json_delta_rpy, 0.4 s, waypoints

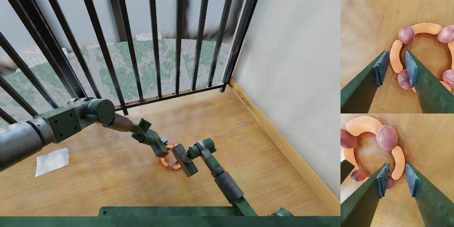R 495 -53 40, 20 15 -97, -82 -52 -25, 29. L 606 21 39, 27 -46 -85, -87 -49 -1, 30. Base. Camera 143 2 922, 63 0 -77, 0 -100 0

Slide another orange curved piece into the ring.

{"right": {"position": {"x": -4.9, "y": -2.5, "z": 21.4}, "rotation": {"roll": 0.1, "pitch": 0.1, "yaw": 0.0}, "grip": 0.33}, "left": {"position": {"x": -5.6, "y": 9.5, "z": 18.5}, "rotation": {"roll": 0.0, "pitch": 0.0, "yaw": 0.2}, "grip": 0.33}}
